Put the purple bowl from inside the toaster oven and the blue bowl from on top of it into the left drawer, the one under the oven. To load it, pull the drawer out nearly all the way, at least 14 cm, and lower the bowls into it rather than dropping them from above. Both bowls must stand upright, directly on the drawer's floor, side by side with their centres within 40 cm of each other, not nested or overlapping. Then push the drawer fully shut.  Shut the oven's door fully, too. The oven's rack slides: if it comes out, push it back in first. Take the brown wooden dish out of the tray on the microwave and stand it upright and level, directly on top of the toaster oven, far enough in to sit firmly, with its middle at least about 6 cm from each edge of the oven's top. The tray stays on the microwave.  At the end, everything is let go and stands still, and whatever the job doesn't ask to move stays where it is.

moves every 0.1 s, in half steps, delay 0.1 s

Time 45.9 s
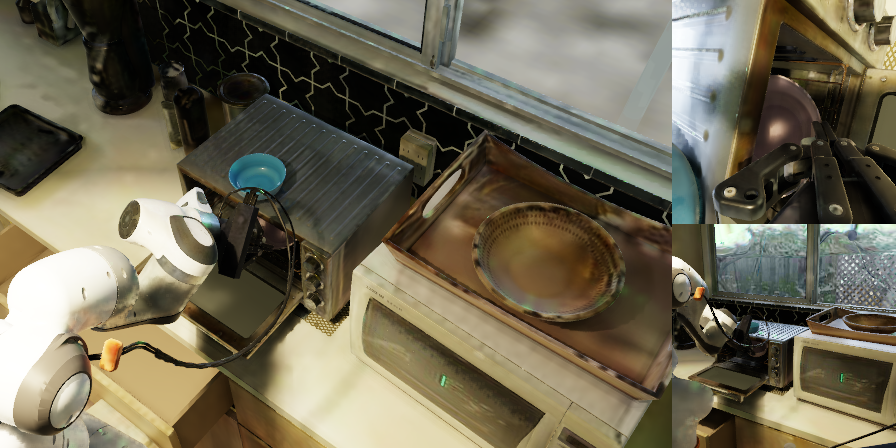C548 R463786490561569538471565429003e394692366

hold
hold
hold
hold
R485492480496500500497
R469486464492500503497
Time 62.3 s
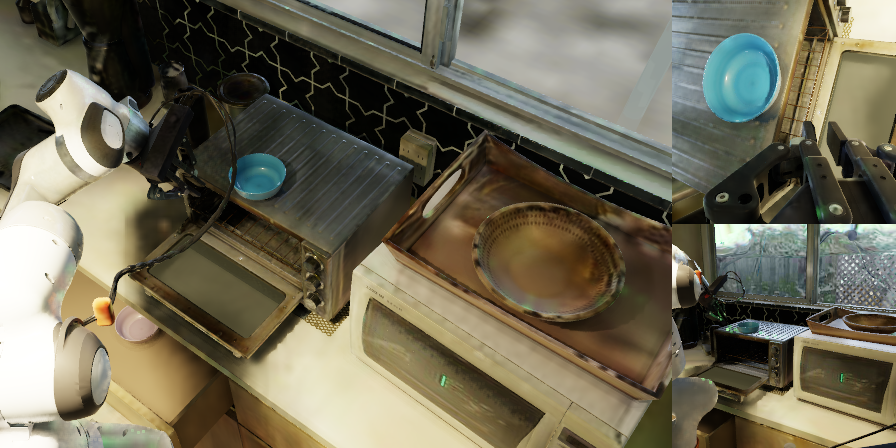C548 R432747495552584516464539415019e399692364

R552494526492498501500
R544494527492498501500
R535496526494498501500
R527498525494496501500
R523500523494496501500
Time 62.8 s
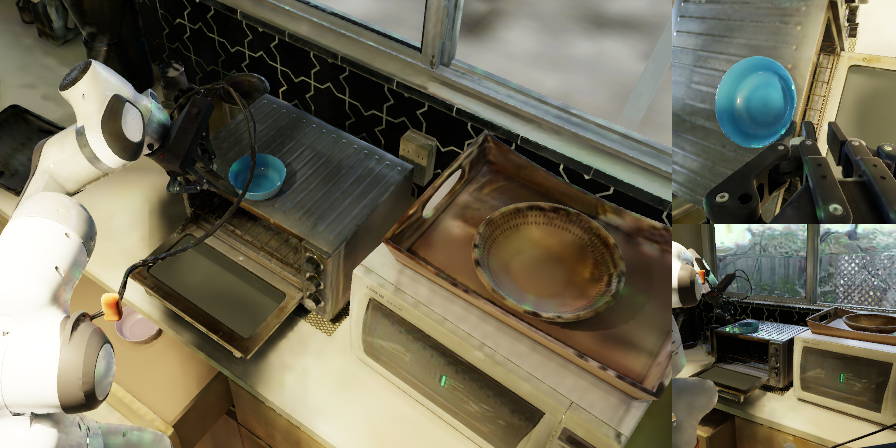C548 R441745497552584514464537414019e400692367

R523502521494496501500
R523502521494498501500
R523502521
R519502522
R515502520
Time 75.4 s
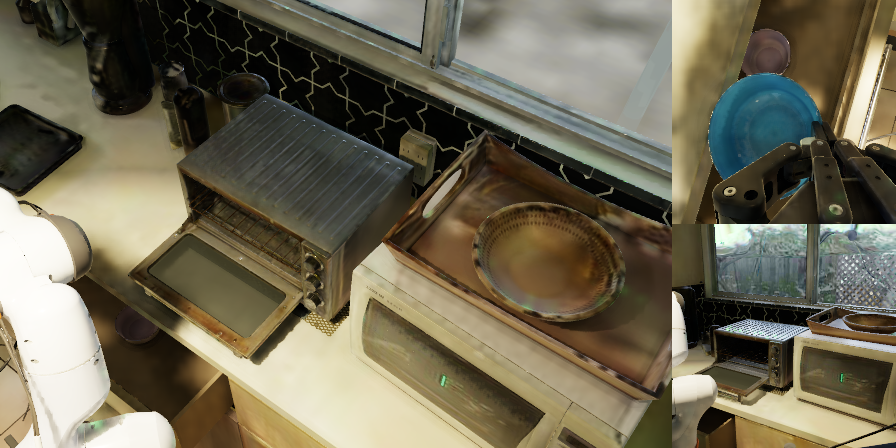C548 R326823492547588501464521409004e377711420

R487510512
R489506511
R489506511
R491506509
R493506507
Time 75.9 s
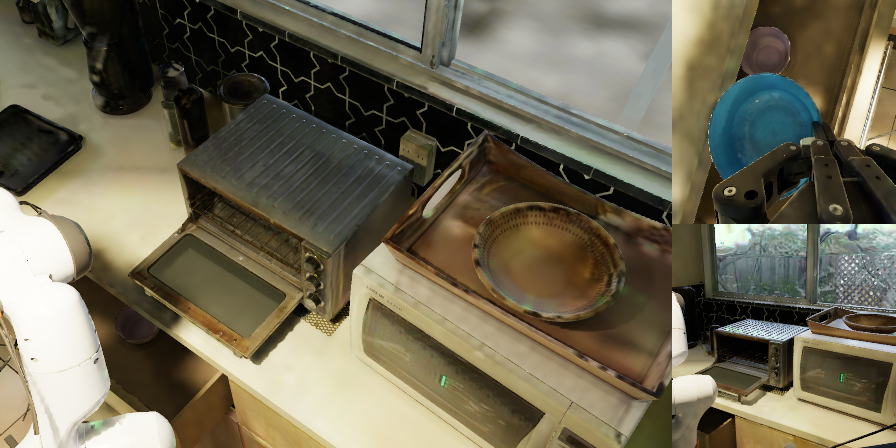C548 R326823492547588501464521409004e377712421

R493506507
R493504507
R495504505
R497504504
R496502502
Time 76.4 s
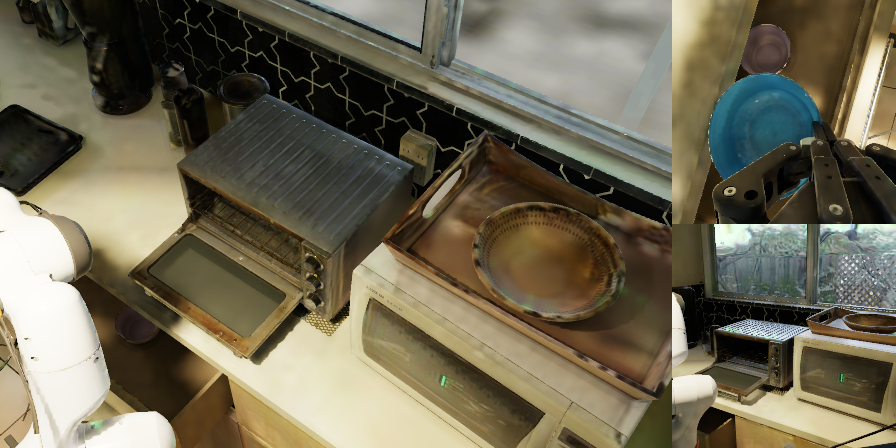C548 R325824493547588501464520409004e376712422

R496502502
R496502502
R496502502
R496502502
R498502502
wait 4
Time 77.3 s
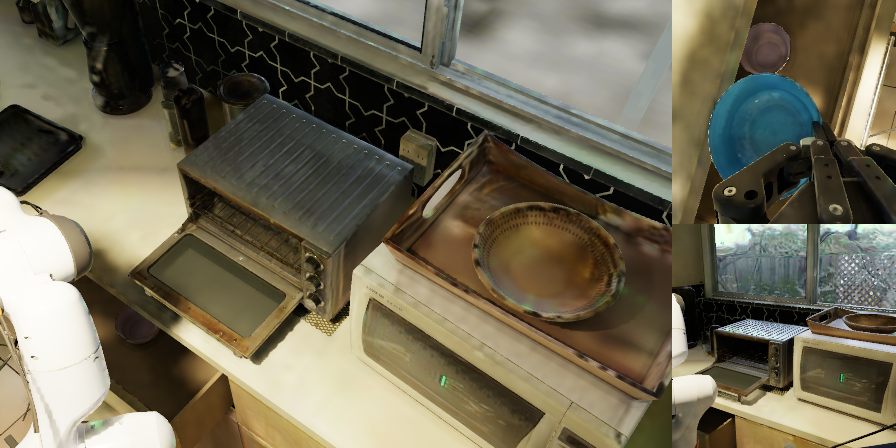C548 R325824494546589501463520409004e376713423

hold
R500522498
R500546498
R504572501
R507592507
R519592524508500499496
R531584536512502497496
R540566549516502496496
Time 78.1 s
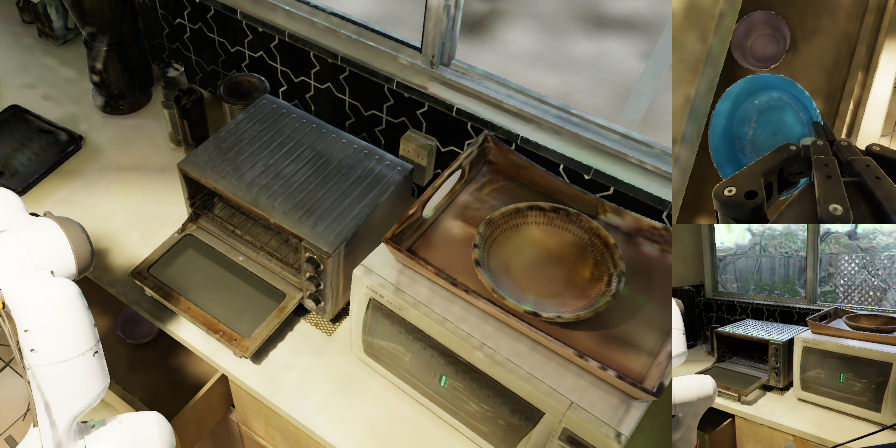C548 R326837496547588501464520409004e375718427

R545552557517500494496
R544544559520500496496
R541544557520500496496
R532554546518500496496
R525564537516500496496
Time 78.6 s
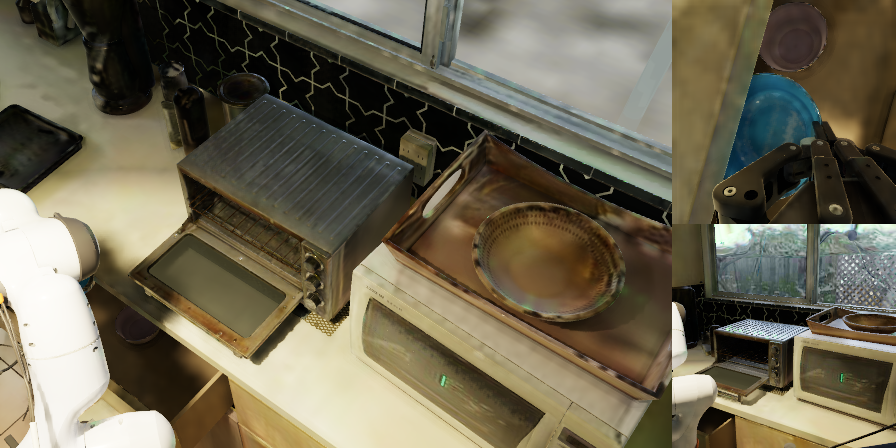C548 R335847506550586509465530411004e374723432

R513572527512500497496
R506576519510502499496
R502576516508502499496
R502572518506502501496
R500550514
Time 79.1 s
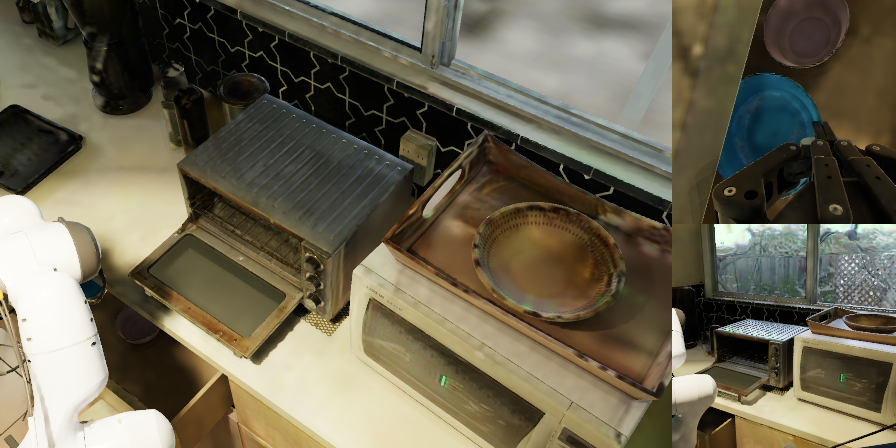C548 R339860510553584514466536413004e372729436

R500544516
R500538516
R502536516
R499530512
R499526510
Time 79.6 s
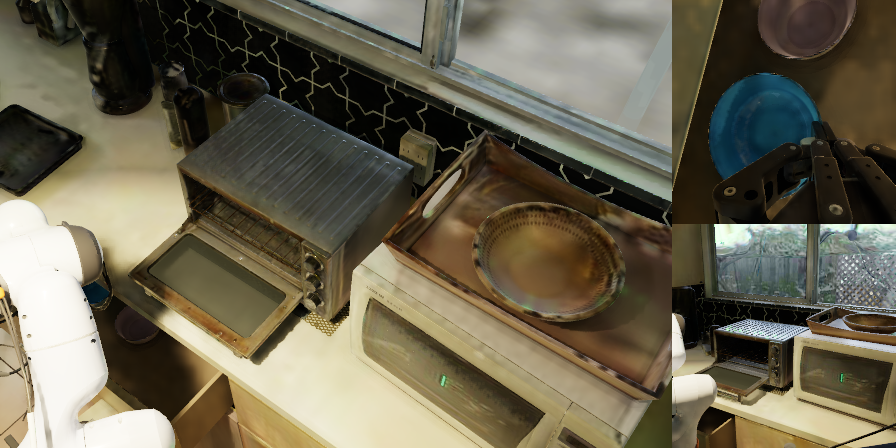C548 R340868512553584514465536414004e371735439

R499522510
R499522510
R499522508
R499522508
R499522508
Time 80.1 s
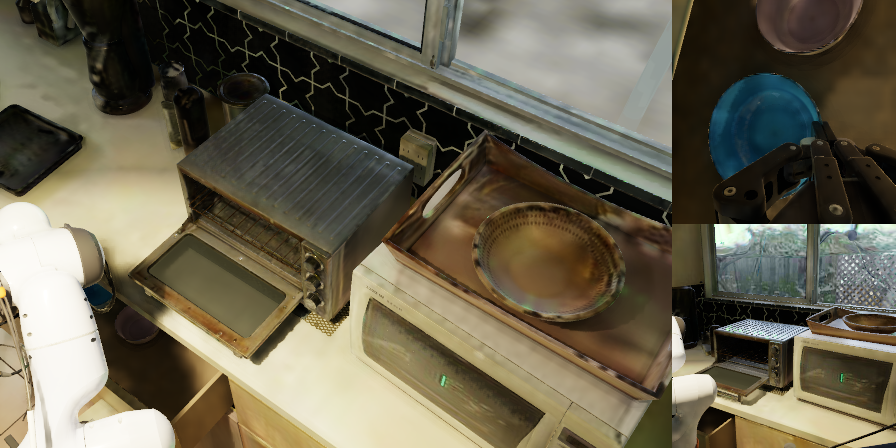C548 R341871514553584514465536414004e371737440

R499516506
R497512504
R497506504
R496504502
R496504502
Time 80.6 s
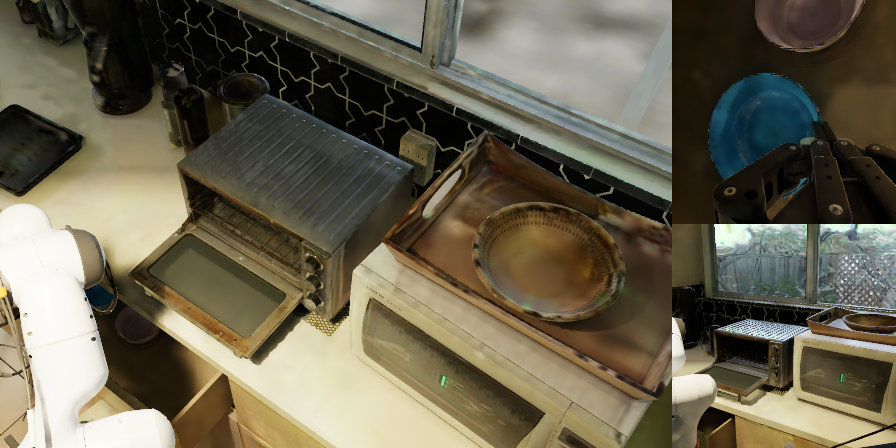C548 R341874514553584514465537414004e370739441

R496504502
R496504502
R496504502
R498504500
R498504500
R498504500
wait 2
R498502500502500500514
R498502500502500500513
R500502500502500500513
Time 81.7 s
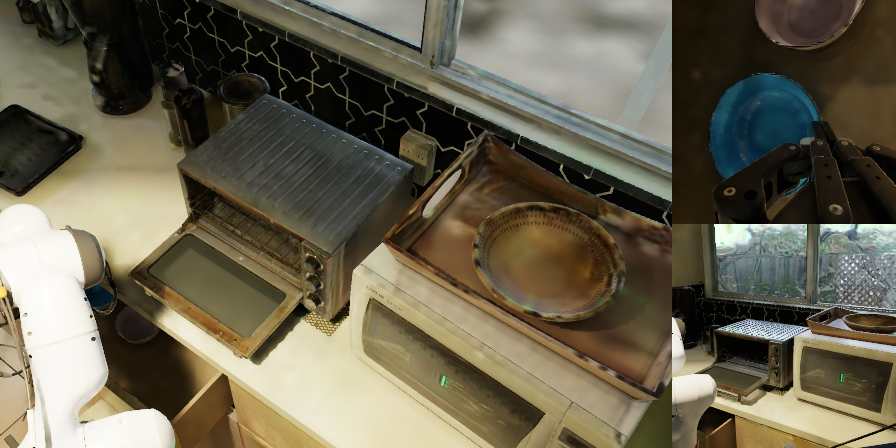C548 R341874514552584515465537414009e370739441

hold
hold
hold
hold
hold
hold
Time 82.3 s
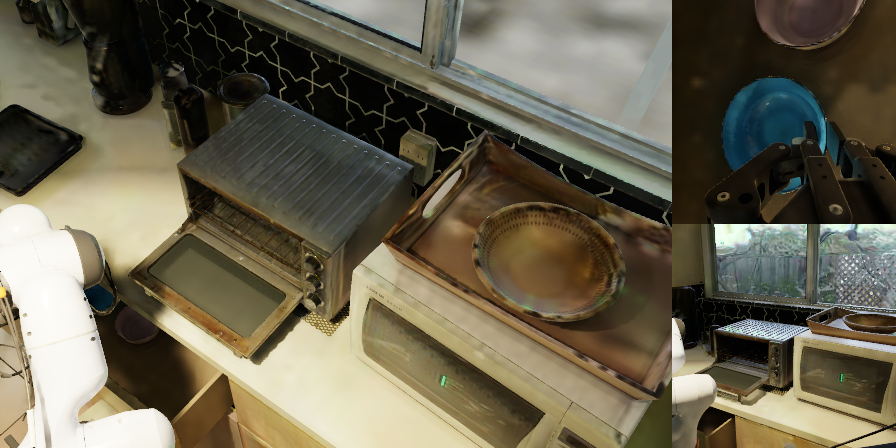C548 R341874515553584515465538414017e370739441

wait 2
R498482496504500500500
R495464493506500497500
R495446489510498497500
R494430485509498495500
R499418478509500495500
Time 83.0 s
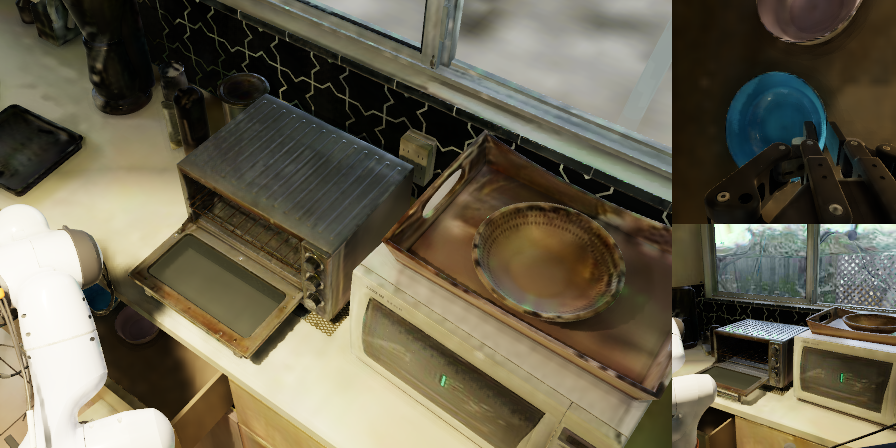C548 R339872515552583518465540415017e370738440

R503412475507500493500
R509408473505500493500
R513404472503502494500
R510398469501502494500
R505390463500504496500
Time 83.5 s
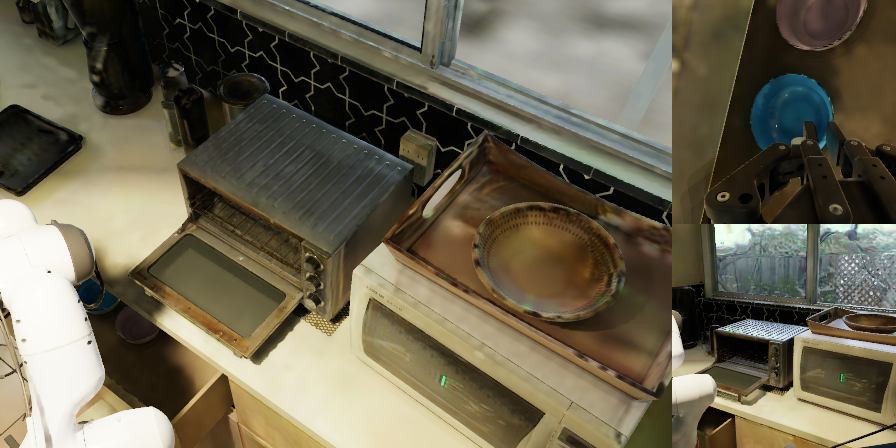C548 R337859515553581524467546417017e369730435

R486378451498508496500
R471370441498512496500
R460368434497514494500
R453372431497514494500
R460394440498512496500
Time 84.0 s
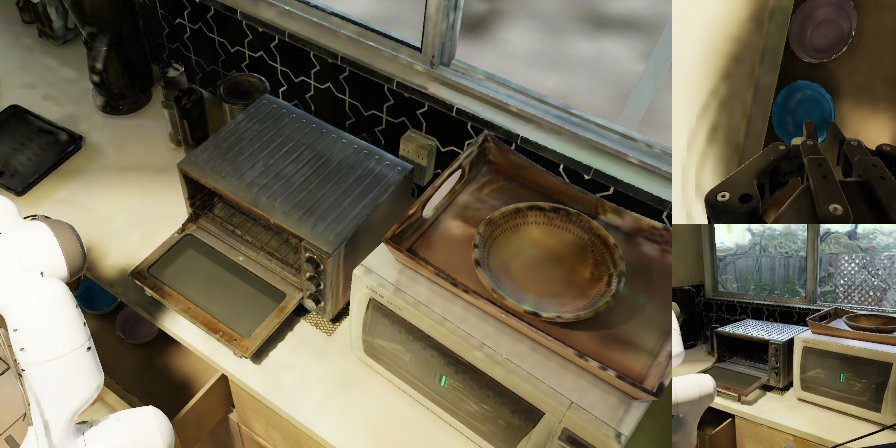C548 R331839511555580524464549421017e370721428

R470416449496512499500
R487448463496510499500
R501472474494508499500
R507486479494506499500
R509492479492506499500
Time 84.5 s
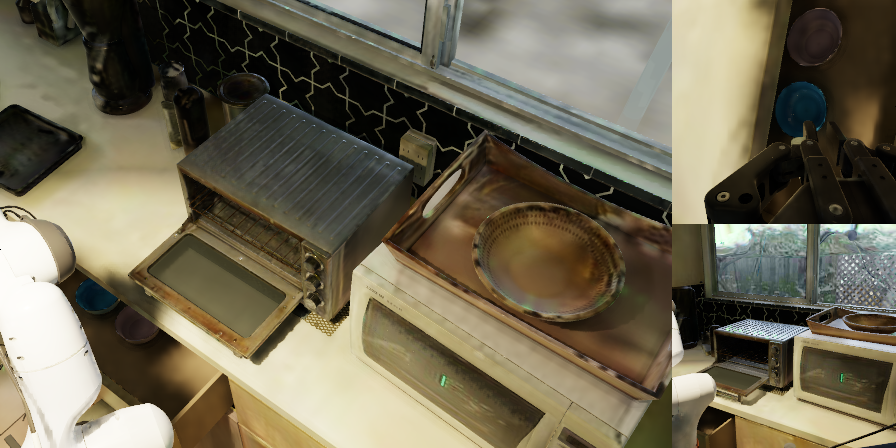C548 R325827506557579524462551423017e369717423

R507492479492506499500
R507492479492506499500
R508492481492506499500
R508492481492506499500
R506492481492506499500
R506492481492506499500
R506492481492506499500
R506492481492506499500
R506492481494506499500
R502492486494504501500
R501494490
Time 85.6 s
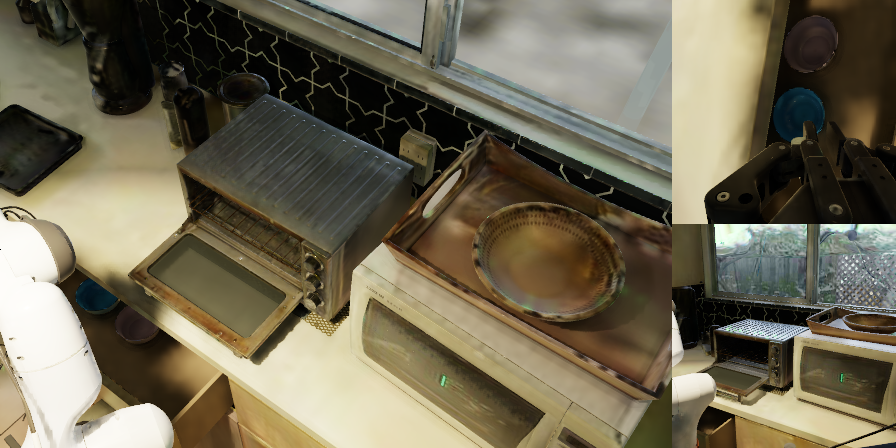C548 R326827505558579521461550423017e369717423

R501494492
R501494492
R501494492
R501494494
R501494494
R502494498
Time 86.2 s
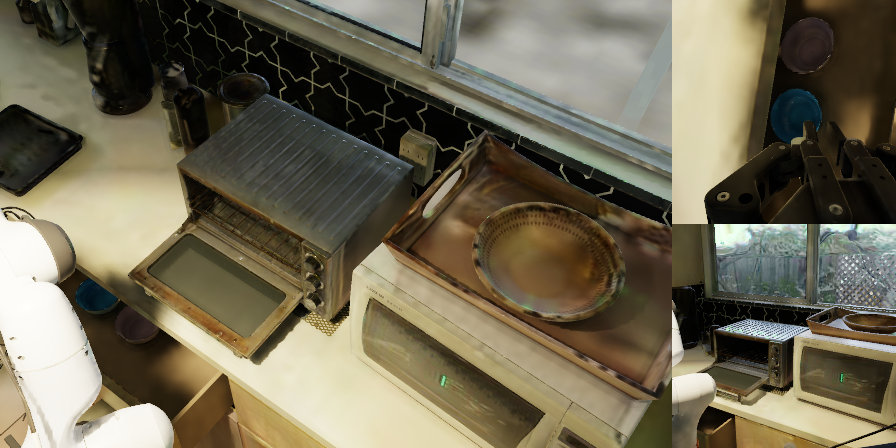C548 R326827504558579520460549423017e369717423

R502496498
R502496498
R502496498
R502496498
R502496498
R502496498
R502496500
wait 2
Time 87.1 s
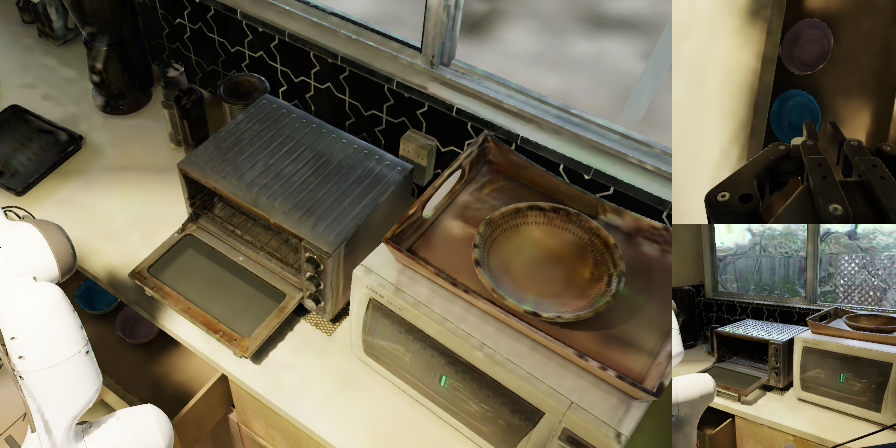C548 R326827504558579520460549422017e369716423

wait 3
R497502478502500498500
R491502459506502497500
R485504431507504495500
R481502412511508493500
R483500409513508492500
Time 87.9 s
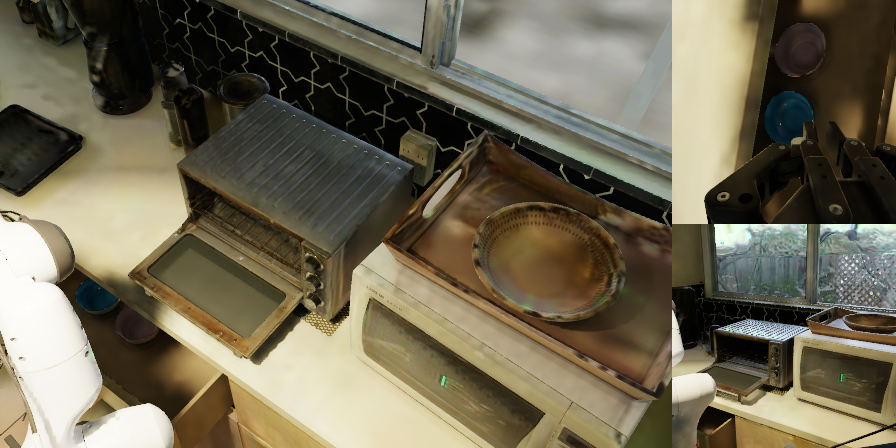C548 R324827499559578519460549423017e368716421

R484502407515510492500
R488506407517510494500
R490508406517510494500
R497526412519512492500
R502542417521514491500
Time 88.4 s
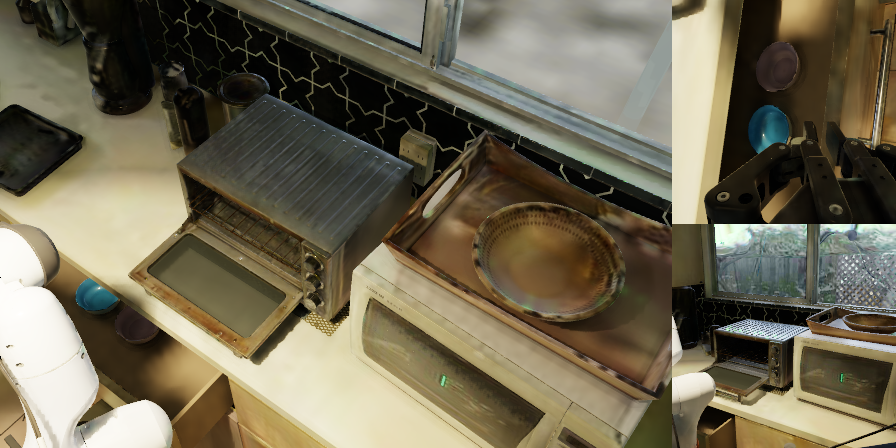C548 R320828481563574522459556428017e365714417

R506544435519512492500
R512564454519512492500
R516580470521512491500
R517572488517510492500
R521576503519508492500
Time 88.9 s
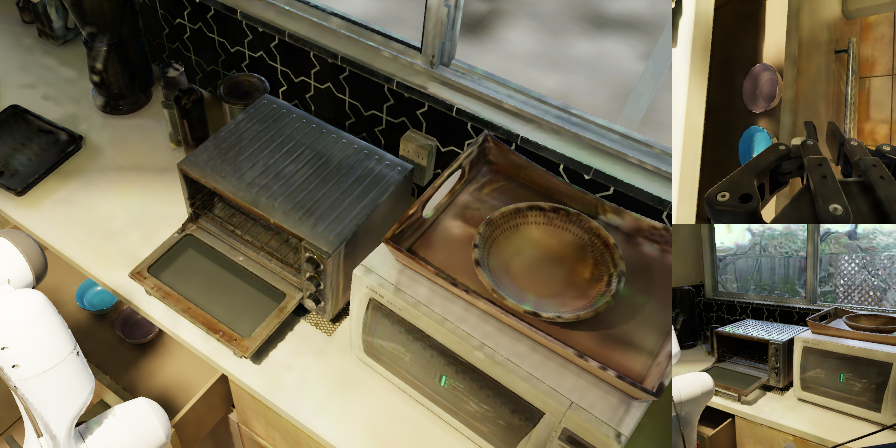C548 R320835469568570522457563435017e361715415

R524576513519506492500
R524560527517504494500
R521544536516502496500
R517528542512498499500
R512518547510498501500
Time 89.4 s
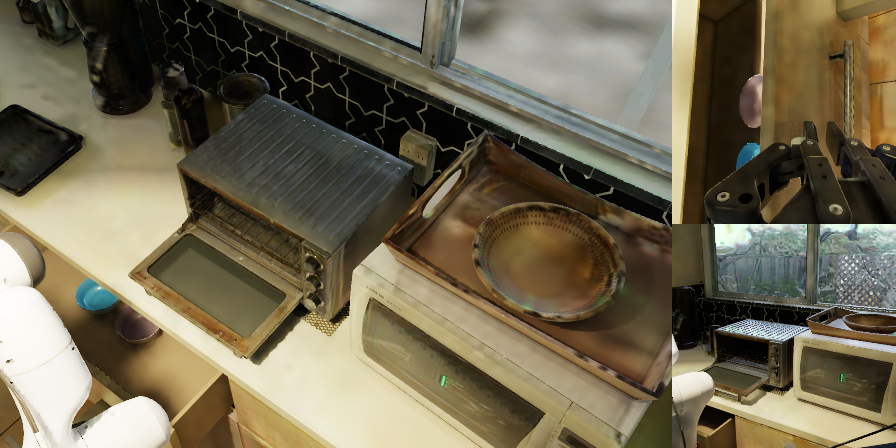C548 R327846468573564522457569441017e358720419

R515514555510496503500
R522514562508496503500
R534514576506496503500
R550514597506496501500
R562512611506494501500
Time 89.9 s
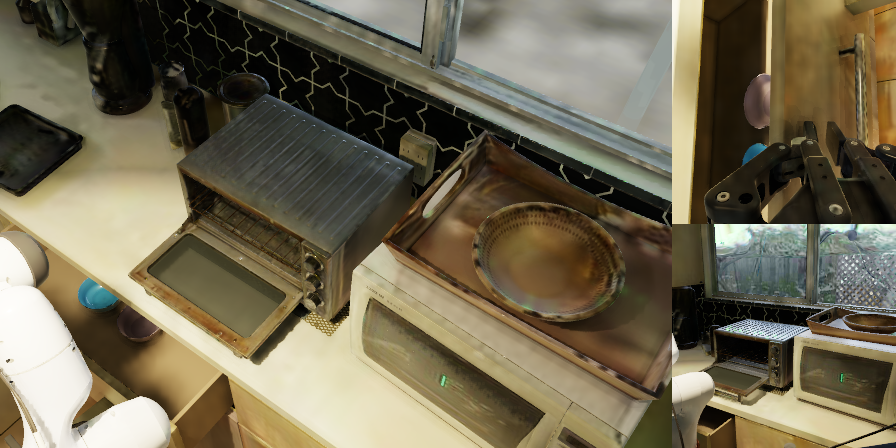C548 R330847473574564522457570443017e359721420

R572512622506494501500
R557510604506492501500
R557508600506492501500
R552508594506492501500
R538508576504492501500
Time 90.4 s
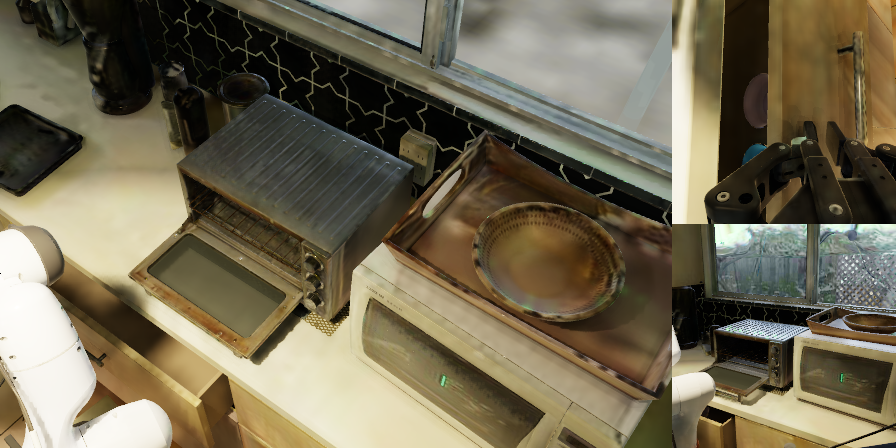C548 R341848488574564522456570443017e363721424

R535508572504494501500
R531508569504494501500
R530508565504492500500
R526508559506492499500
R523508558506492499500
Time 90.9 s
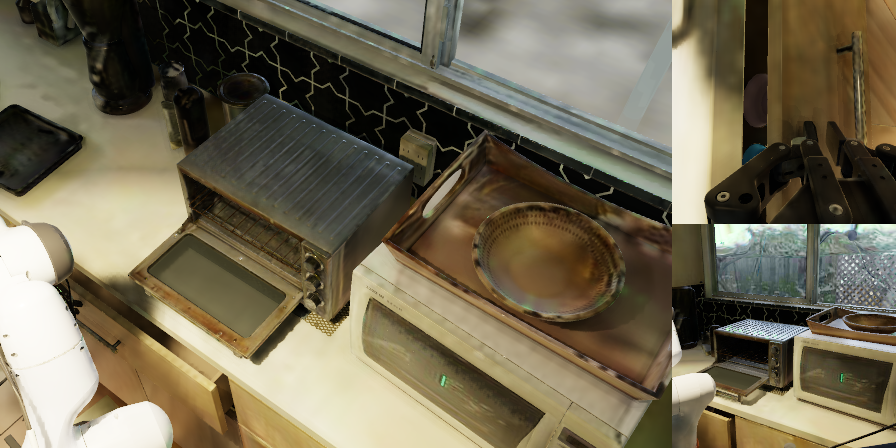C548 R347847496573565522456569443017e366721426

R521508556506494499500
R519508552506494499500
R516508548506494497500
R516508548506492497500
R516510548504492498500
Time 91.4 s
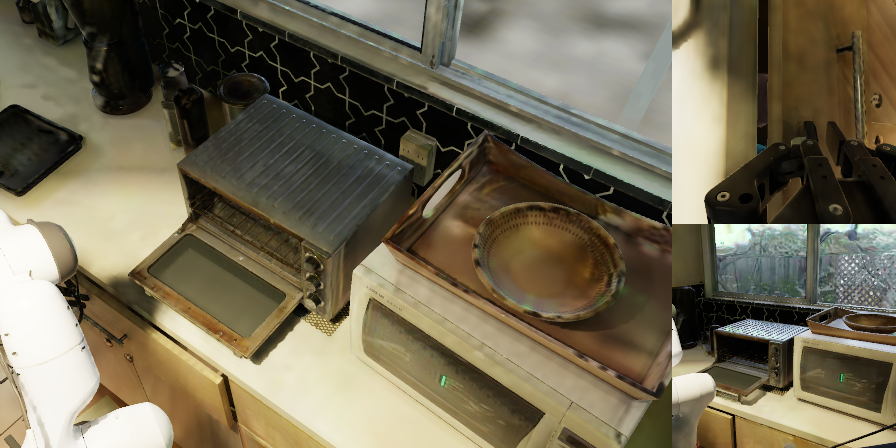C548 R350847500573565522455569444017e367722427

R516510550504492500500
R516510548506494499500
R514510545506494499500
R511510541506492499500
R507510537506492497500
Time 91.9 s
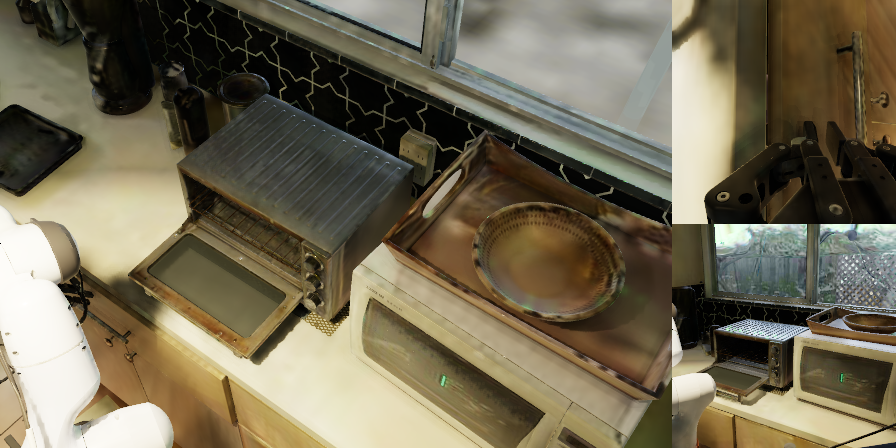C548 R352847502573565522455569443017e368722427

R504510534506492497500
R504510532504492500500
R504510532504494500500
R504510532504494500500
R504510532506494499500
R504510532506494499500
R504510532506494499500
R504510532506494499500
R504510532506494499500
R502510532504494500500
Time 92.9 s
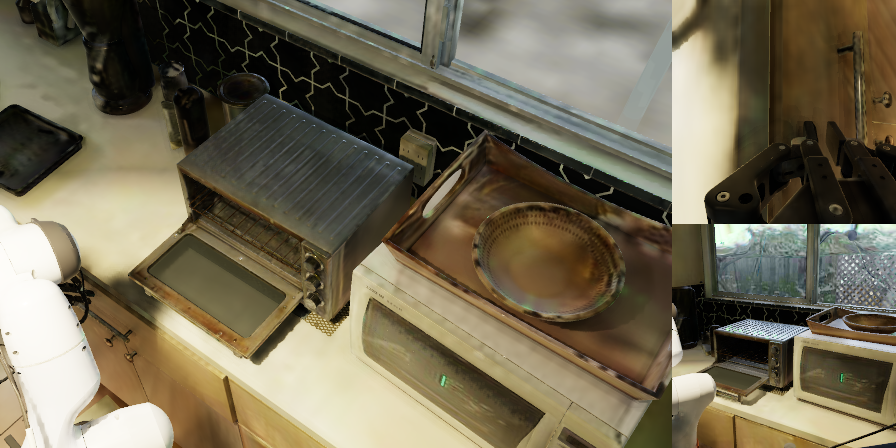C548 R353847503573564523456570443017e368722428

R501508526504496500500
R498506516
R497504508
R499504508
R499504508
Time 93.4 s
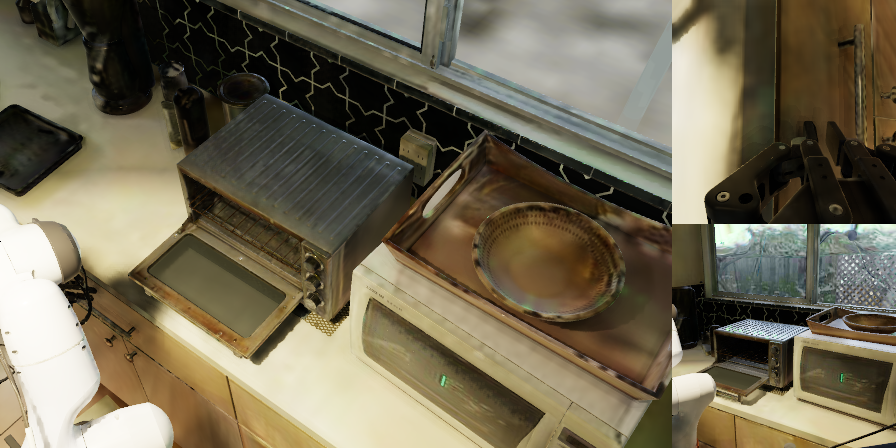C548 R353848506573564525457570443017e367723428

R499504508
R499504508
R499502508
R499502506
R501500506
R501500506
R503500506
R503500506
R503500506
R503500506
R503500506
R503500506
R502500504
R492488487498504498483
R484476470493506495483
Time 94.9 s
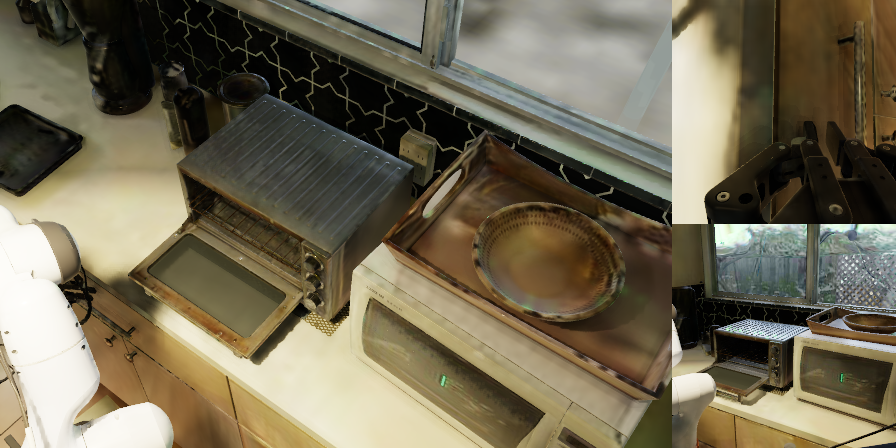C548 R353849506573564525458571443016e367723428

R486446449487512492485
R487418425480518488495
R504388421476520489500
R521362427477520491500
R549356441477520493500
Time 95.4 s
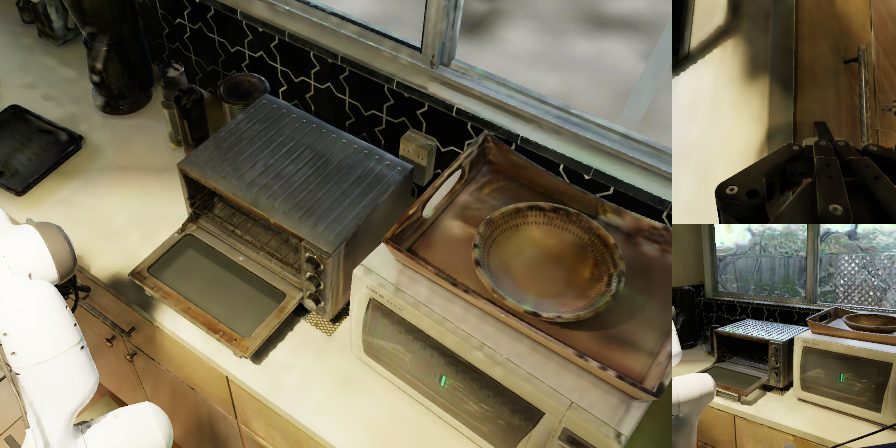C548 R353839504578560518458571443000e367722427

R568362451475522493500
R581402468475520493500
R584442481475520495500
R573474485477518497500
R567496492477518497500
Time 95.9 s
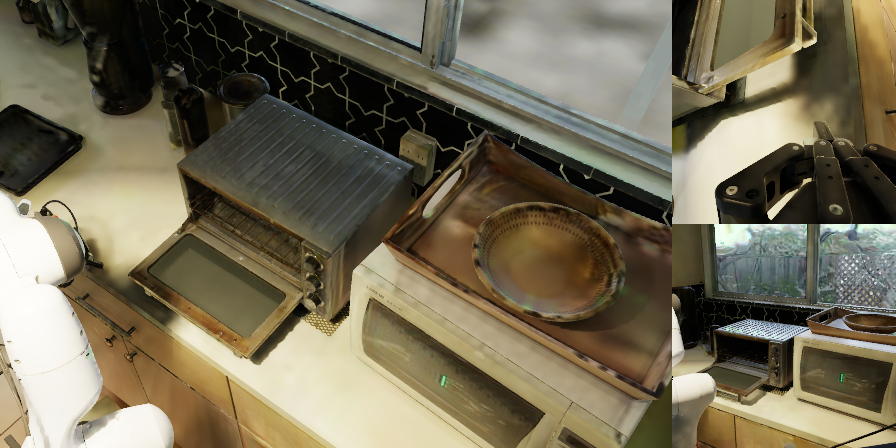C548 R367818505583556505457568440000e373715423

R562506496479518497500
R548510496479516497500
R551518490481514496500
R556520483484512498500
R557520469486510498500
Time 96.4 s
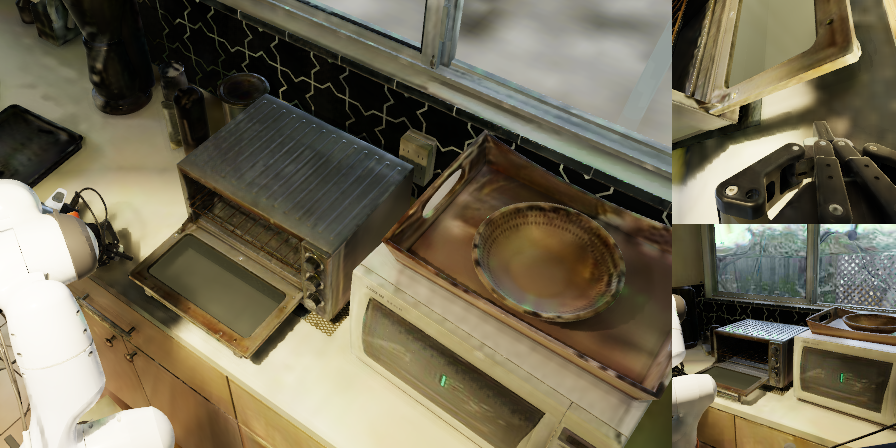C548 R383819510584553495455565439000e376717427

R555518459488508499500
R548514450490504501500
R545512444492502503500
R528488446494500503500
R514462450
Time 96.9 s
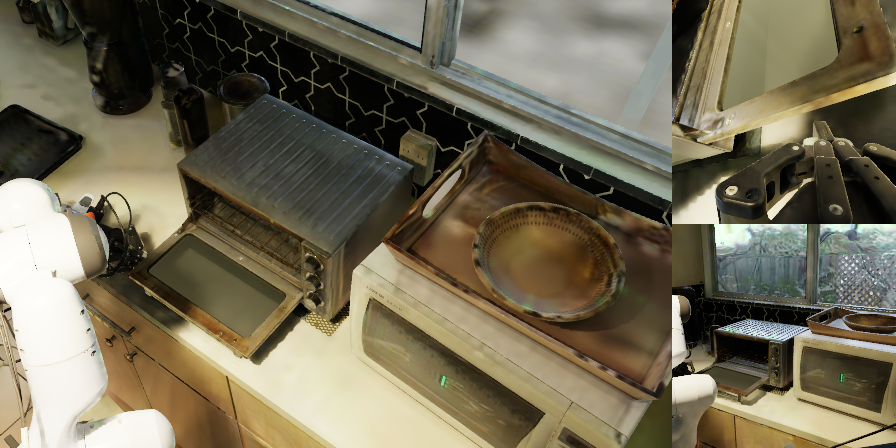C548 R395824508585551488453563438000e379718429

R499438456
R491424461
R493410463
R495398462
R504386469
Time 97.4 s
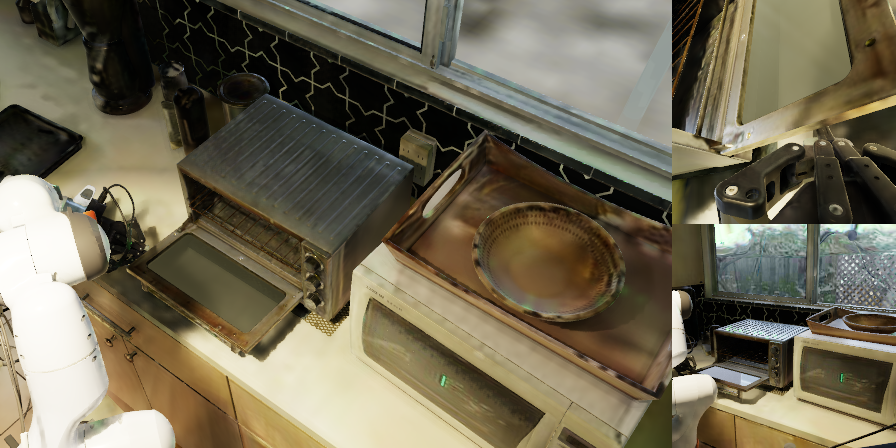C548 R397815509585552490453563438000e381714425

R511378474
R521378487494502501500
R528382499494502501500
R533396510494502501500
R536410518494504499500
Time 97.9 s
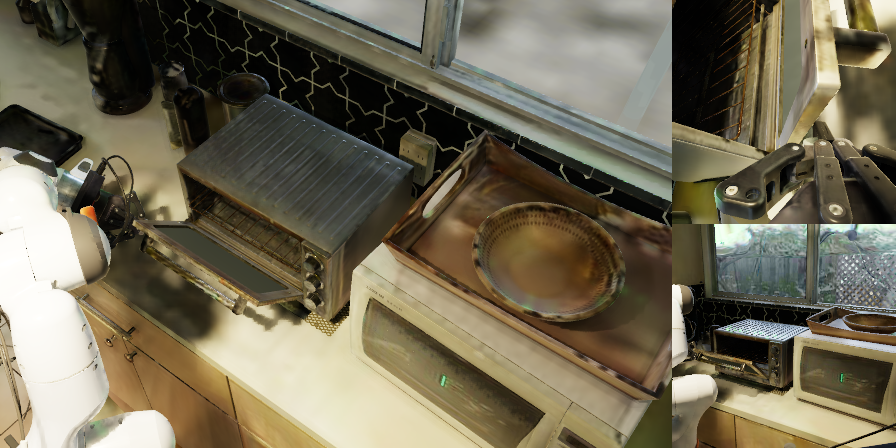C548 R400797512584553491454563438000e384708420

R532430518494504499500
R527446519494502501500
R515466510494502501500
R504480501492502501500
R496490497492502501500
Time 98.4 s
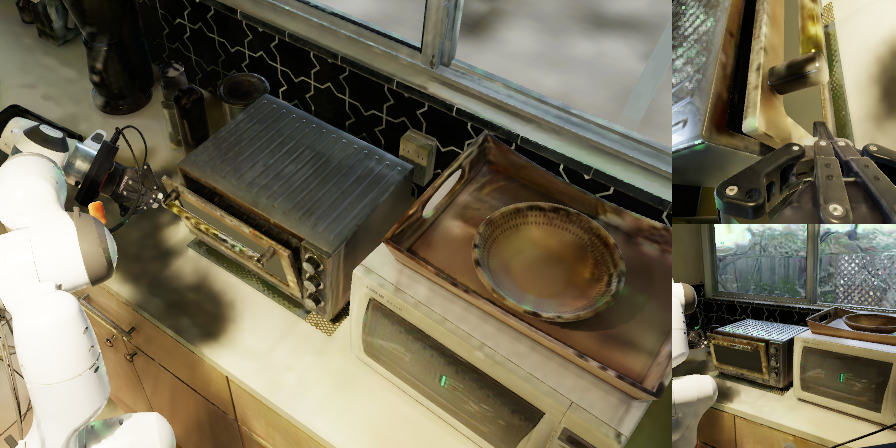C548 R408785520585553491453564439000e386708420

R491496493492502501500
R491496491492502501500
R490498487492502501500
R488498483492502501500
R487500479494504501500
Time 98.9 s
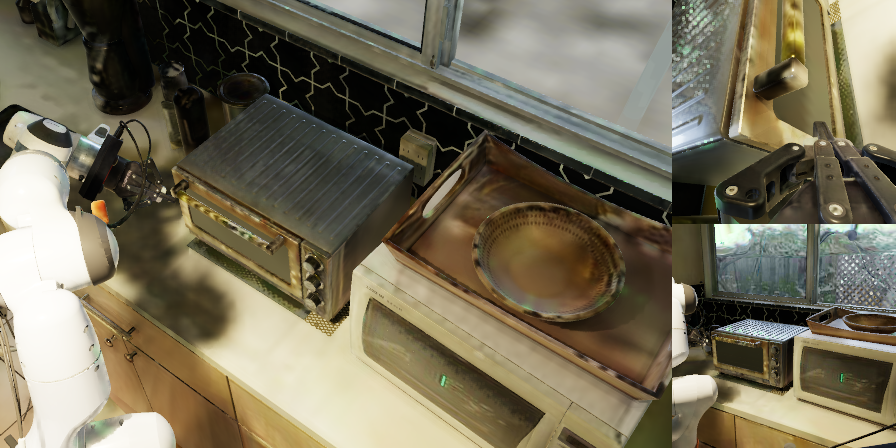C548 R410784522585553491454564438000e387709421

R485500480494504501500
R485500478494504501500
R485500478494502501500
R485500478494502501500
R485500478494502501500
R485500478494502501500
R485502478494502501500
R485502478494502501500
R483502480494502501500
R483502480494502501500
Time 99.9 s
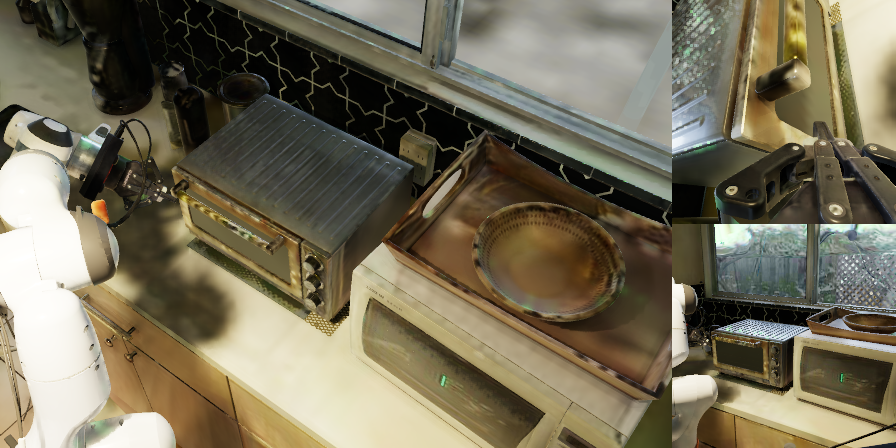C548 R410784522585552490454563438000e386709421

R483502480494502501500
R483502480494502503500
R482502482
R482500482
R462490470496502502533
R443478461496502502533
R432444442499504504530
R430412426501506506521
R459382414507510509512
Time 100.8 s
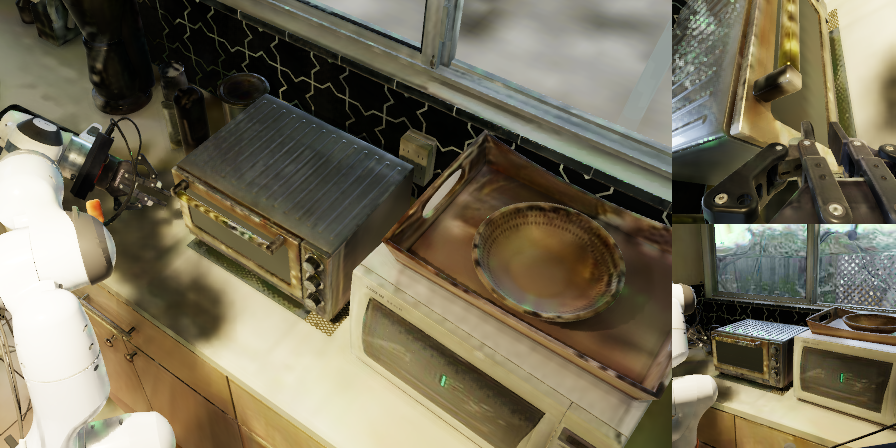C548 R406780520586551490455564438026e386708419

R489364409510512513500
R521364407512512515500
R540372404510512515500
R564394401510510515500
R582412397510510515500
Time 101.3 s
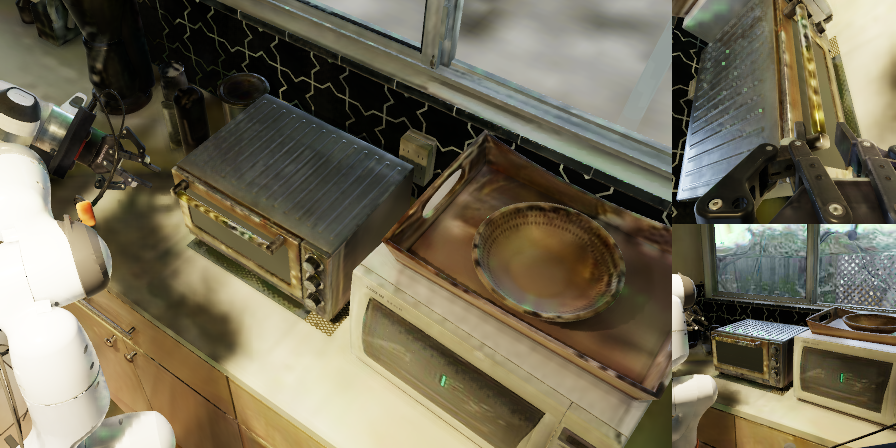C548 R407753510583554490449568447033e389700407

R587442405508510513500
R582464413508508513500
R571482425508504513500
R545500442505500511500
R543504444505500511500
